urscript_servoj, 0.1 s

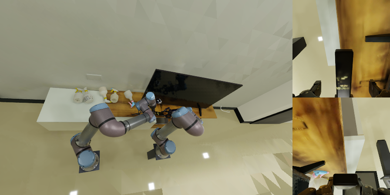R joints 33 -82 123 -79 -55 -155, 372 -398 101, 13 86 -49, -99 15 0, 42. L joints 26 -62 86 -135 -104 34, 390 -283 153, -7 -42 -91, 99 -16 0, 87. Camera -119 201 1299, 49 -30 -82, -15 -95 26
servoj([0.5765, -1.4377, 2.1515, -1.3762, -0.9606, -2.7089]) # right
rq_move(133) # right
servoj([0.4582, -1.0837, 1.5078, -2.3538, -1.8103, 0.5860]) # left
rq_move(0) # left

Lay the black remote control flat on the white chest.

rq_move(249) # right
servoj([0.4529, -1.0631, 1.5095, -2.3768, -1.8081, 0.5803]) # left
